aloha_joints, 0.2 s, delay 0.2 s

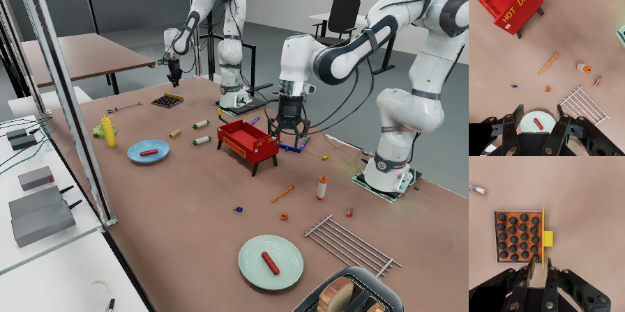R joints -22 -12 -38 -160 -14 150 21, 206 -847 110, 0 0 -100, -93 -37 0, 23. L joints -19 -15 -8 -137 8 127 103, 434 339 275, 13 10 -99, -72 69 -2, 60. Camera 1126 908 806, -53 -65 -55, -78 63 0
[-0.326, -0.264, -0.142, -2.398, 0.137, 2.217, 1.799, 0.71, -0.391, -0.207, -0.655, -2.784, -0.242, 2.626, 0.373, 0.28]

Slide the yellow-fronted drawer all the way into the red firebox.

[-0.263, -0.274, -0.058, -2.405, 0.096, 2.202, 1.806, 0.71, -0.391, -0.207, -0.655, -2.784, -0.242, 2.626, 0.373, 0.28]
